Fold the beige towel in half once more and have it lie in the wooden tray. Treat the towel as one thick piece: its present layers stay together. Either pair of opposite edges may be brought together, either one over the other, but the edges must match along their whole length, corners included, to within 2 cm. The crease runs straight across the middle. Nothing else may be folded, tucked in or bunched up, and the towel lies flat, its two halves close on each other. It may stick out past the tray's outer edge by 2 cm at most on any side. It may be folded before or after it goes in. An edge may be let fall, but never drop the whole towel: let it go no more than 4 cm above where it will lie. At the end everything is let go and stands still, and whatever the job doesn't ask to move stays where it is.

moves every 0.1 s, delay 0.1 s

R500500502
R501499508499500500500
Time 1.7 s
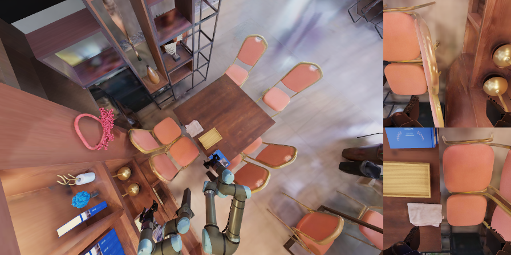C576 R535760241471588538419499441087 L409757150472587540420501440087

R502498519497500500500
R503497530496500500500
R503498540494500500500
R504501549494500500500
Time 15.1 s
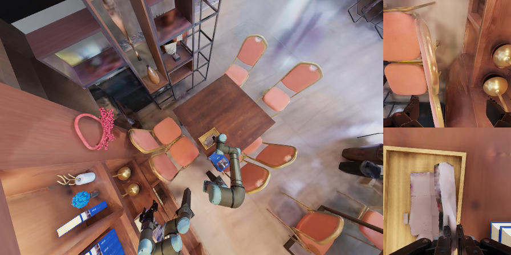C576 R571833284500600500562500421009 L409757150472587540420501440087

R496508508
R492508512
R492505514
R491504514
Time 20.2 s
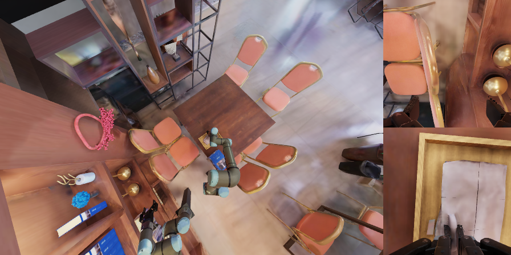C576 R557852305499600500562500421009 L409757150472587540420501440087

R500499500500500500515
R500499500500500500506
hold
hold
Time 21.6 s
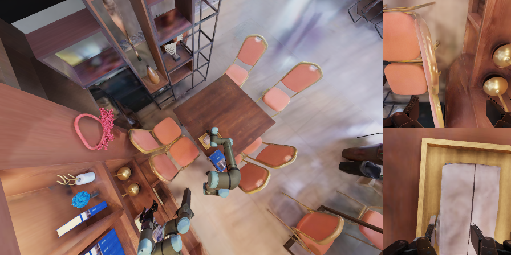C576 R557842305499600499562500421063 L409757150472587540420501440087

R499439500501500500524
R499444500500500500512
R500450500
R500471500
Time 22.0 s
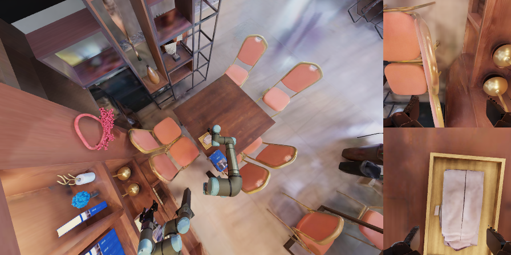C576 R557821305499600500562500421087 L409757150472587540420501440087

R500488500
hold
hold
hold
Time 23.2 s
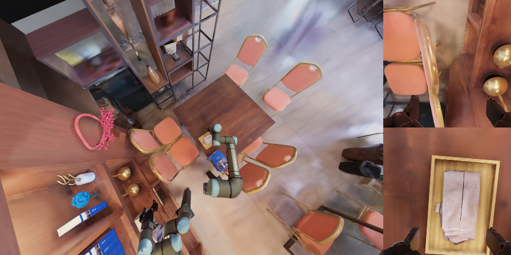C576 R557818305499600500562500421087 L409757150472587540420501440087

hold
hold
hold
hold
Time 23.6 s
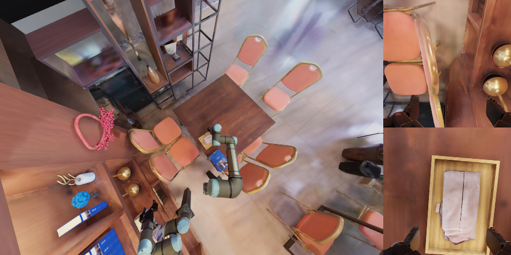C576 R557818305499600500562500421087 L409757150472587540420501440087

done
